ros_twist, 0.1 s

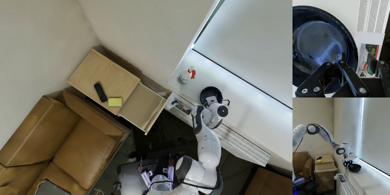R 519 -484 105, 14 -13 -98, -72 67 -19, 46. Camera 491 28 1373, 15 -4 -99, -19 -98 1

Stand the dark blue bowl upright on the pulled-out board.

twist: {linear: {x: 0.000, y: 0.000, z: 0.000}, angular: {x: 0.00, y: 0.00, z: 0.00}}
gripper: {position: 0.029}
